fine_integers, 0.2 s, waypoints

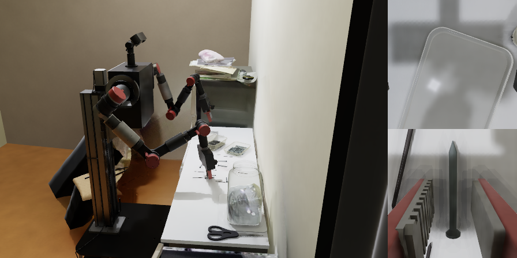R 433 -182 18, 16 7 -98, 36 -93 -1, 21. L 401 412 139, 33 1 -94, 2 -100 0, 70. Camera 517 -1775 859, -10 93 -34, 99 10 0
43306,-18192,1769,-30354,-5714,-2639,2079,40143,41208,13906,-30892,-253,-5301,7000

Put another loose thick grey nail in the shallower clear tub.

43247,-18194,1605,-30394,-5757,-2608,1936,40153,41200,13904,-30893,-247,-5304,7000
